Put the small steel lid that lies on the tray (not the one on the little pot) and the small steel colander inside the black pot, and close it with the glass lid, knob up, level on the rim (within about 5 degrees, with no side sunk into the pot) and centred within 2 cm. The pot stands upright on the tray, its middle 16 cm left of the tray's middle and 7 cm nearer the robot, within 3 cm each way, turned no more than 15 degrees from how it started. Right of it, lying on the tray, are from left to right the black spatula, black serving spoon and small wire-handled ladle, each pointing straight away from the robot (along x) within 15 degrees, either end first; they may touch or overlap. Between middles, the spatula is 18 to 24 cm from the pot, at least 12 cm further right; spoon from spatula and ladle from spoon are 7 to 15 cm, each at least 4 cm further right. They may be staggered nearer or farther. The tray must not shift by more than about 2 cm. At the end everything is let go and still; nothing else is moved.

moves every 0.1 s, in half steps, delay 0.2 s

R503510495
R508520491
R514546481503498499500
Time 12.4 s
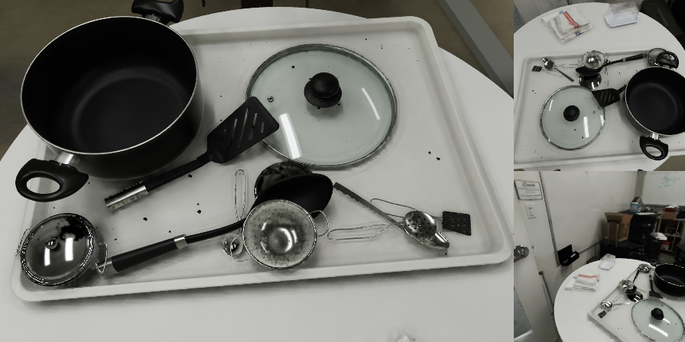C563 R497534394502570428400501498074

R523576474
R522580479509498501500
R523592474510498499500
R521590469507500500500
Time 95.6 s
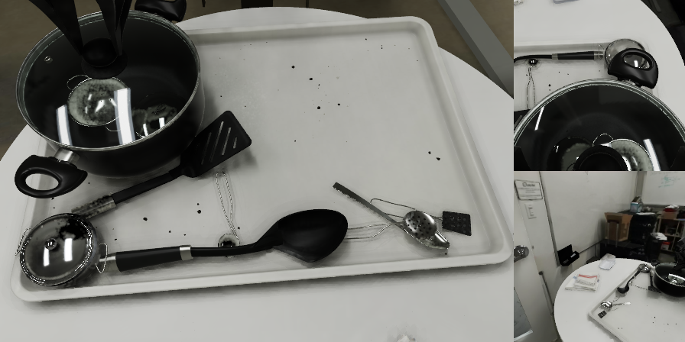C563 R447596345501573432400499497043

R521504555521498496490
R523504558521498496490
R526504558523498497490
R529504555523498497490
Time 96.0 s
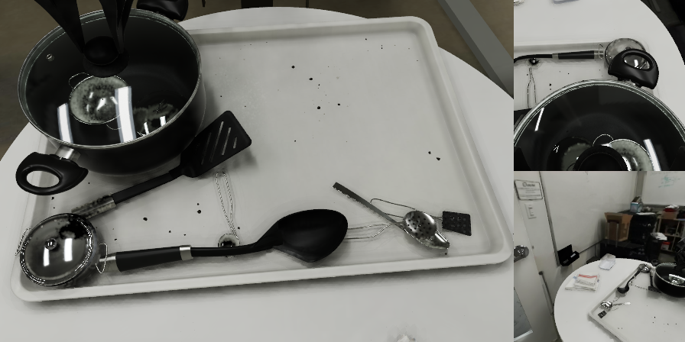C563 R448596346501573431400499498043

R532504552523496497490
R535504550523496497490
R538504549523496497490
R541504548523496497490
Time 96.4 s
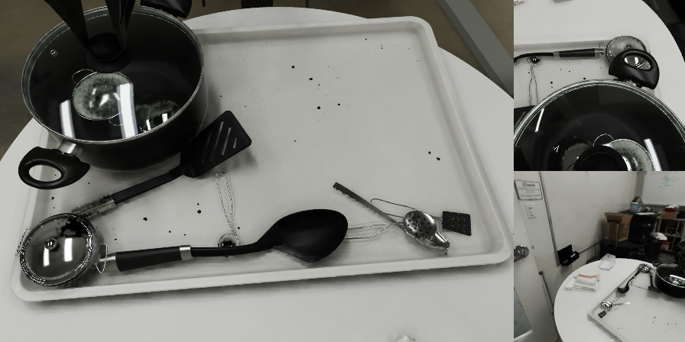C563 R449596347500573431400499499043

R544504548521494496490
R543504545521494496490
R539504543521492496490
R537504539521492496490
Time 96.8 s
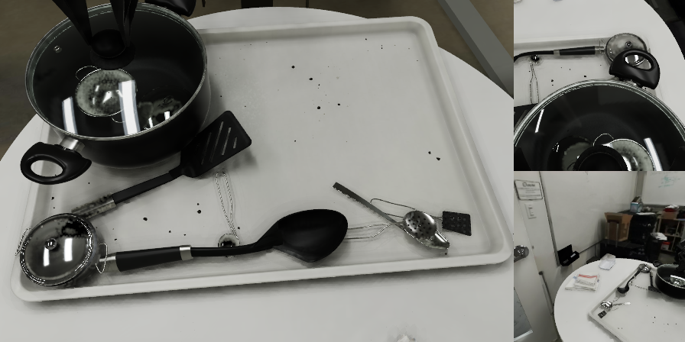C563 R450596349499573432400499500043

R537504539520492498490
R537504539520492498490
R537504539521492496490
R534504537520492498490
R527504533518492497490
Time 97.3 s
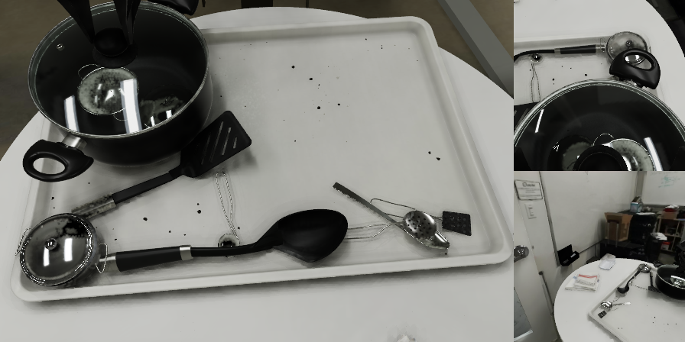C563 R452596350499574433400499500043

R518504528514494497490
R510506525512496496490
R504506521509500496490
R500506516508502495490
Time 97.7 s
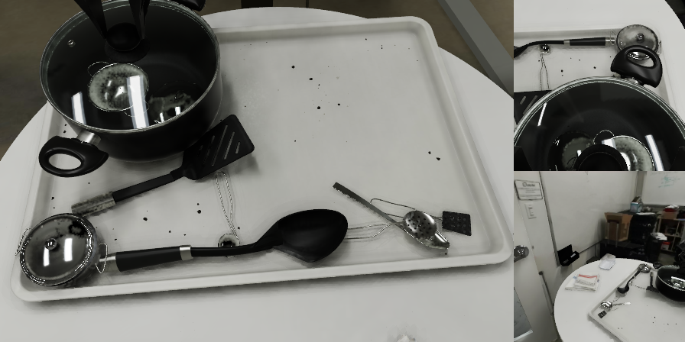C563 R455596352502577437400499496042

R497504512505502496490
R496504507
R493502503
R493500500
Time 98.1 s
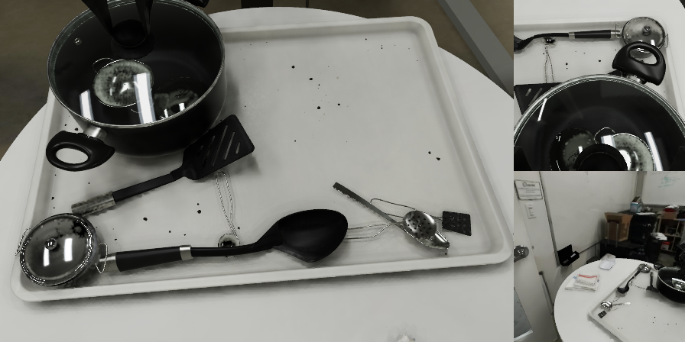C563 R456596354504579439400501495042

R491500499
R492500498
R492500498
R493500496
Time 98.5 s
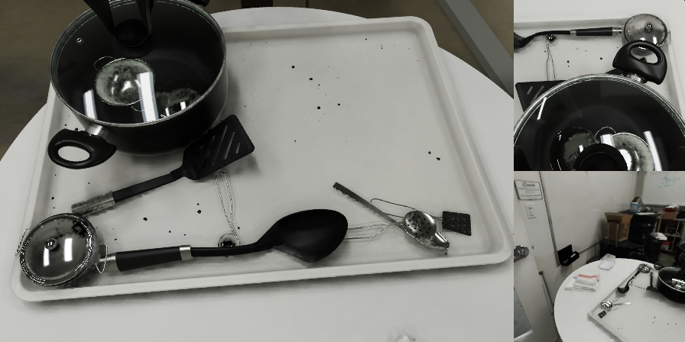C563 R456597354504579439400501496042

R496500495
R496500495
R496500495
R496500495
R500498496
R505498496
R511498497
R517498499
R519498500
R524498498
R525496497
R528496496
R528496496
R529496494
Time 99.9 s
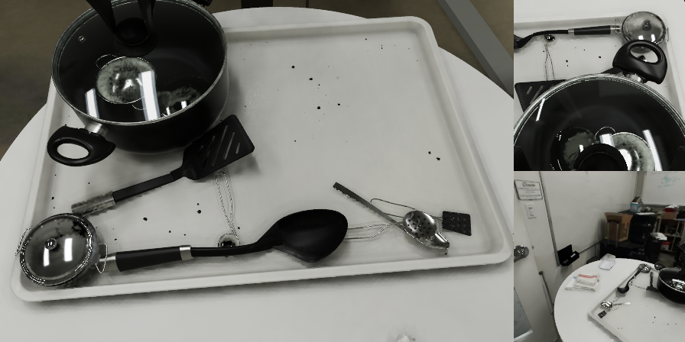C563 R456597355502580440400501498042

R531498495
R534498495
R536498494497494501490
R537498492497494501490
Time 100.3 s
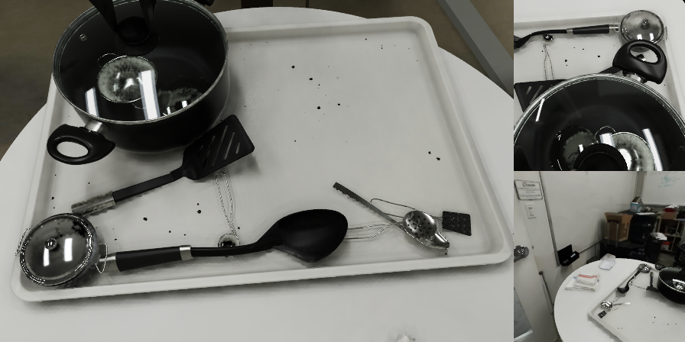C563 R457597355501580440400501499042

R539498493497494501490
R540498492497492501490
R542498493496492500490
R545498492496492500490
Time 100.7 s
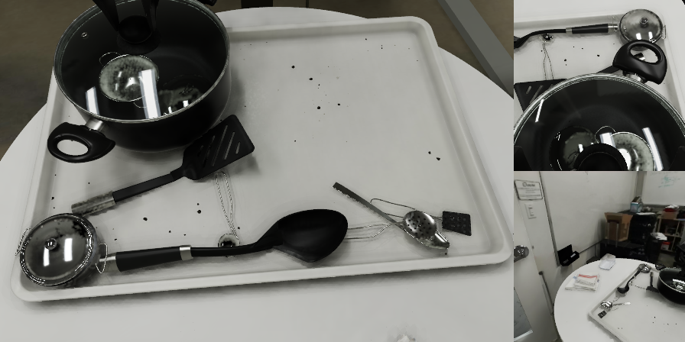C563 R457596355500580440400500500042

R547498491496490500490
R550500491497490498490
R553500490497490498490
R555500491497490498490
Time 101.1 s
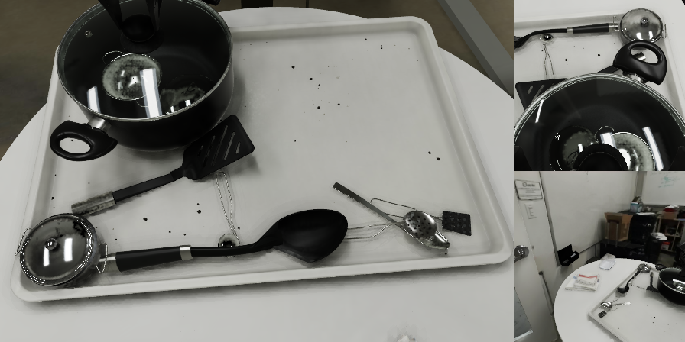C563 R459596356499580440400500501042

R557498490497490498490
R557500490497488498490
R557498490495488497490
R556498489494488499490
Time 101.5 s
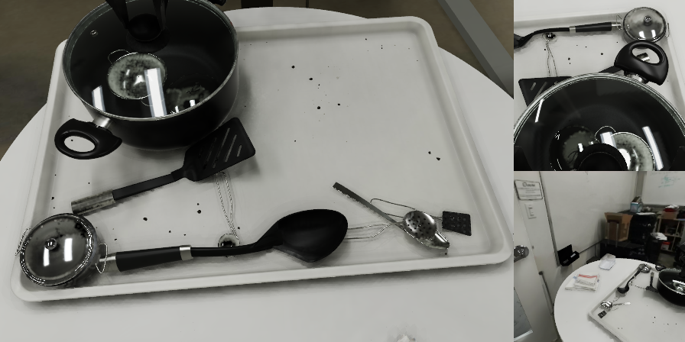C563 R461596356499580441400500501042

R556498489494490499490
R557498488494490499490
R558498489495490497490
R563498489495490497490
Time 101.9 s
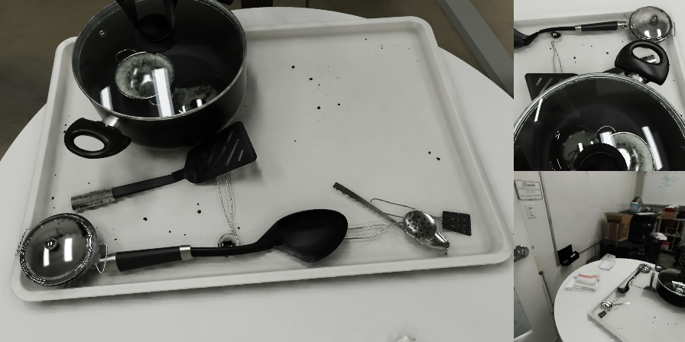C563 R464596356499580441400499501042

R565498490495490497490
R567498489495490497490
R567498489495490497490
R567498489493490496490
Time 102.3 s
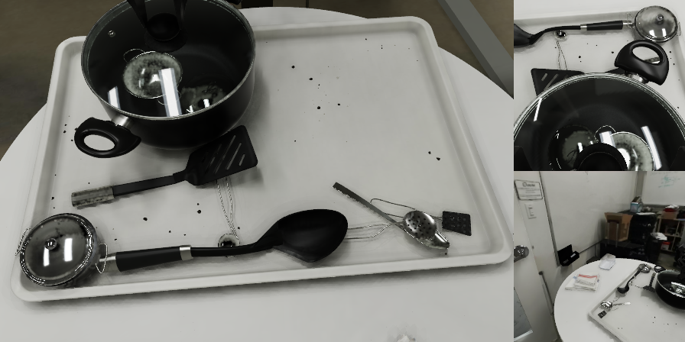C563 R468597357499581441400499500042

R566496491493490496490
R566496491493490496490
R569496491493490496490
R572496490493490496490
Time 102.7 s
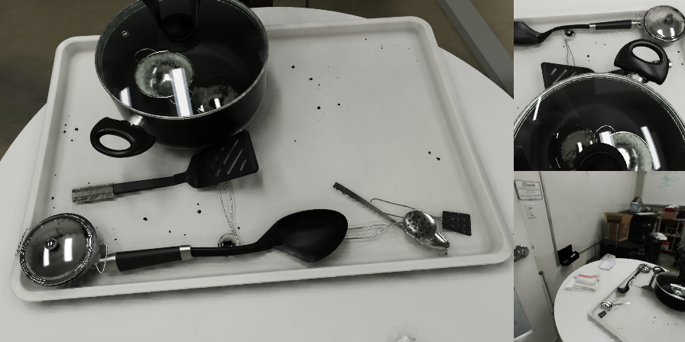C563 R472597357499581441400499500042

R575496489493490496490
R576496490493490496490
R578496491493492493490
R578496491493492493490
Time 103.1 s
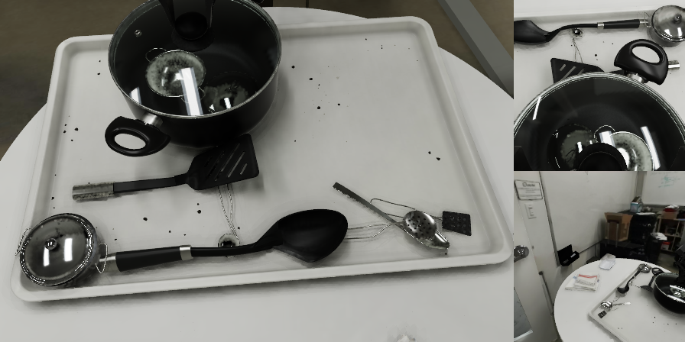C563 R477597357498581441400498499042

R578496491493492493490
R578496491493492493490
R582496492493492493490
R587496492493492493490
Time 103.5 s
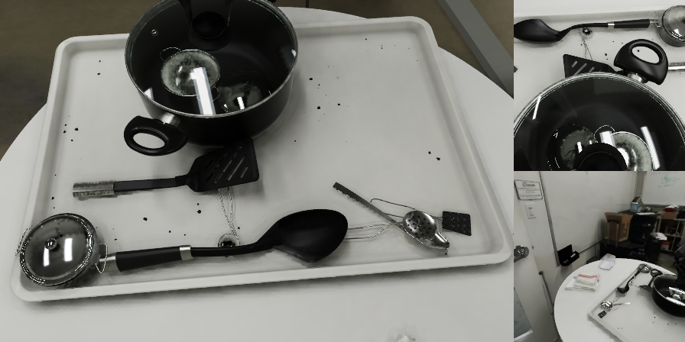C563 R483597358498581441400497499042

R589496493494490491490
R589496493494490491490
R586496494492492490490
R585496495492492490490
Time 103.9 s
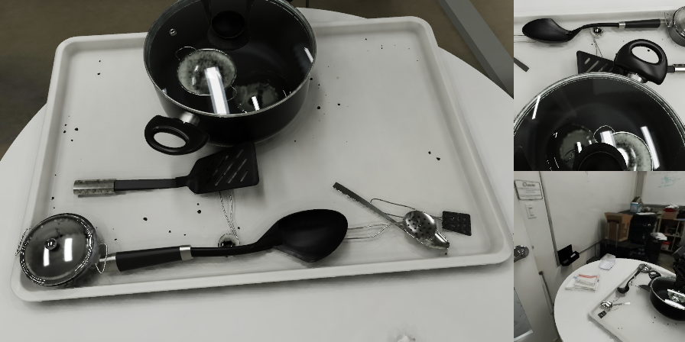C563 R490597358498581441400497499042

R585496495492492490490
R588496495492492490490
R589496496492492490490
R589496496493492489490
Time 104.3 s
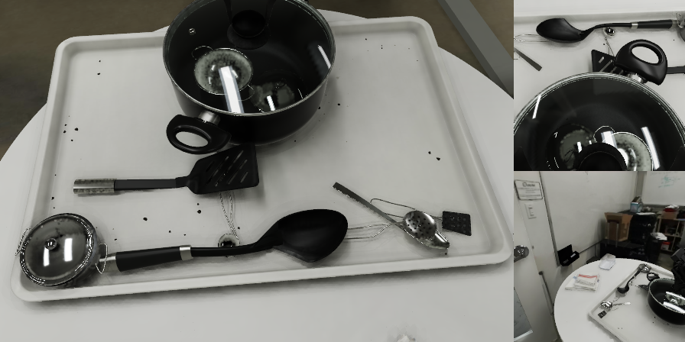C563 R497597359498581441400496499042

R589496496493492489490
R588496495495492490490
R589496493495492490490
R588496490493494489490
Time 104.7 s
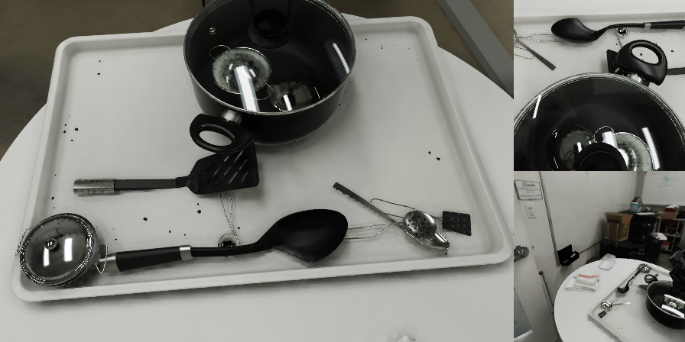C563 R504597359498581441400496498042

R587496485493494489490
R586496482493494489490
R588496479493494489490
R586496475492494490490
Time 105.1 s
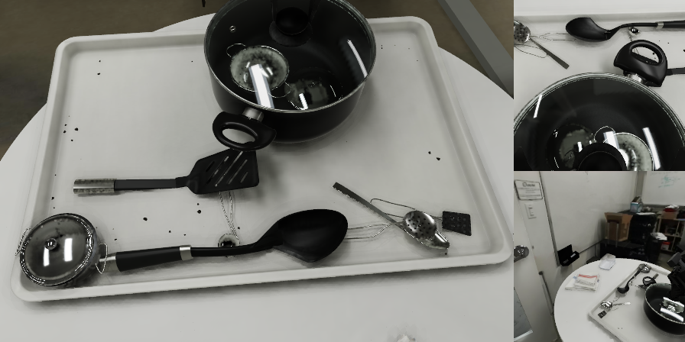C563 R512596360498581442400496498042

R586496470492494490490
R586496470490494489490
R587496469490494489490
R587496469490494489490
